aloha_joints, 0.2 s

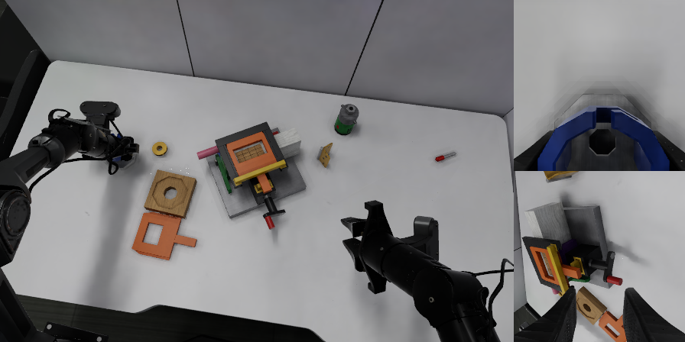R joints 16 70 -46 24 38 67, 284 -178 216, 48 39 -79, -77 -24 -59, 31. L joints 4 119 -73 0 28 -1, 442 348 28, 30 4 -95, 11 -99 0, 62. Camera 101 -46 870, 38 6 -92, 16 -99 0
[0.075, 2.085, -1.267, -0.009, 0.493, -0.012, 0.62, 0.280, 1.218, -0.805, 0.426, 0.672, 1.176, 0.31]

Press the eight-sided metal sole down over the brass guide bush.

[0.069, 2.061, -1.280, -0.005, 0.529, -0.020, 0.21, 0.280, 1.218, -0.805, 0.426, 0.672, 1.176, 0.31]
